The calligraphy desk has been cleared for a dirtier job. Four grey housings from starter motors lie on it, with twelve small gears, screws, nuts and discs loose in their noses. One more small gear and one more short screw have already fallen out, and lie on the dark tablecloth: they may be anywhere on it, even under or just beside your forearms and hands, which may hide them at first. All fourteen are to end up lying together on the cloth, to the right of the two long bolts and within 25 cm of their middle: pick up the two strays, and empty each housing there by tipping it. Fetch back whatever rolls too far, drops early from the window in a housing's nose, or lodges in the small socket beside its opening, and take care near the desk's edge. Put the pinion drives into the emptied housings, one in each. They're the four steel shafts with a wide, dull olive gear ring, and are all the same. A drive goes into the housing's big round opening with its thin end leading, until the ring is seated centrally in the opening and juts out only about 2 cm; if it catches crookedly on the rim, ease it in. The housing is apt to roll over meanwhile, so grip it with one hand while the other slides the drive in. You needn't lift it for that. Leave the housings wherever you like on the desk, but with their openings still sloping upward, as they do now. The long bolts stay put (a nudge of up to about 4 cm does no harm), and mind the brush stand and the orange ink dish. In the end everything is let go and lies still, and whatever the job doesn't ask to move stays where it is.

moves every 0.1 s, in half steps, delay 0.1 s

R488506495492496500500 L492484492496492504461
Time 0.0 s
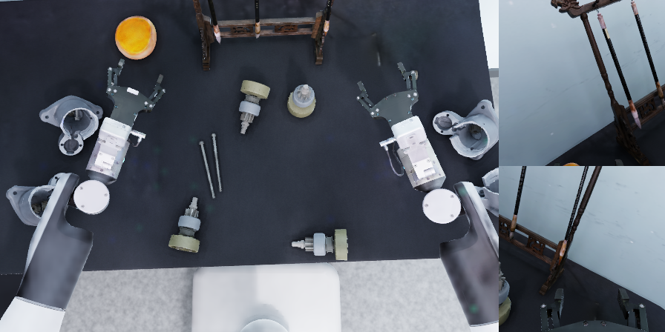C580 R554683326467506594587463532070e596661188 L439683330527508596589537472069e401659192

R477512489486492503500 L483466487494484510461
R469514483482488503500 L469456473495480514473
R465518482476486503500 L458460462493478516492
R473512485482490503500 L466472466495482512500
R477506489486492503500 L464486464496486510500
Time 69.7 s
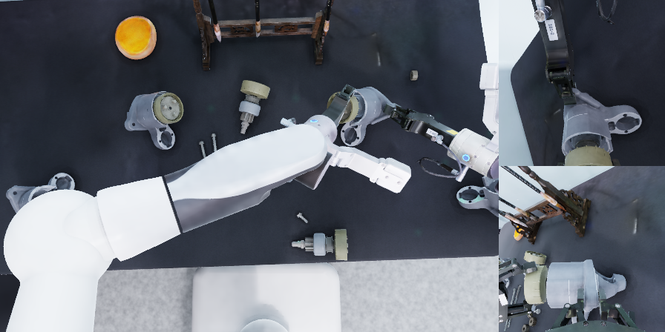C580 R562697314437549560573564523018e615634201 L538693312540575552468565431062e441626247

L508508500
L510510502
L510512500
L510510500
L510510500
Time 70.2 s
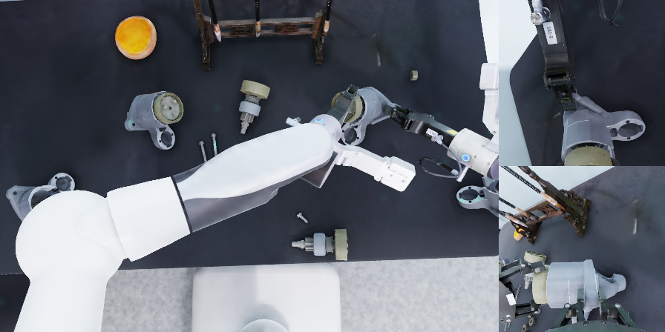C580 R562697314437549560573564523018e615635201 L540694313540575552468565431062e444627246

L506506500
L502504498
L502504498
L502504498
L502504498
L500504496
L500504496
L500504498
L500504498500500500514
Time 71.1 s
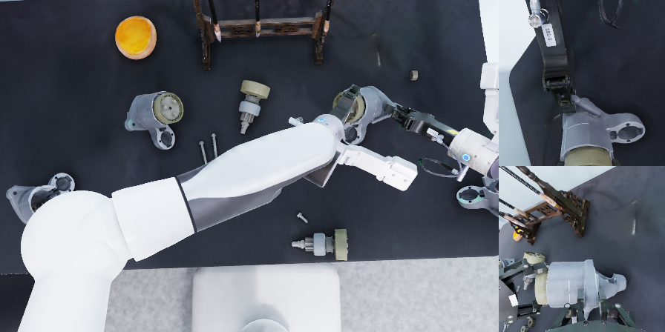C580 R562697314437549560573564523018e615635201 L541695313540575552468565432062e445627246

L500504498500500500509
L500504498500500500507
L500506494
L500504496
L500504496
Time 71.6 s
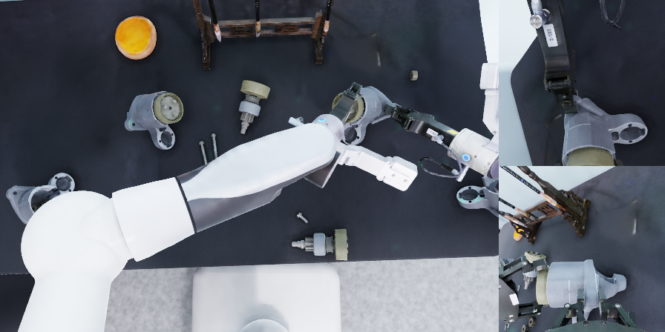C580 R562697314437549560573564523018e615635201 L541695313541575553468566432069e445627246

L498504498
R500500500500500500523
R500500500500500500523
R502500502500502500518
R504496506
R504494506
R504496504
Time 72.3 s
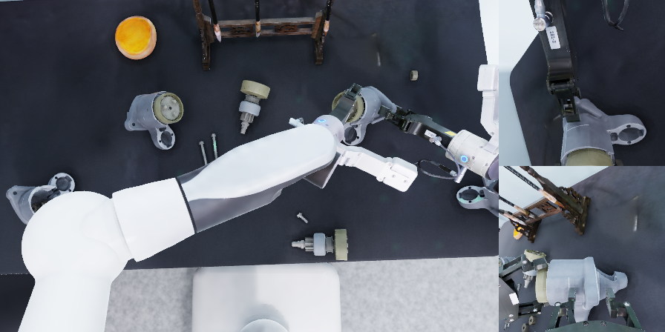C580 R561698313437550560573565523039e615635201 L541695313541575553468566432069e445627246

R504498502
L491482488
L481464475
R513486489 L465452478500510506493
R527472477 L453450480501518512493
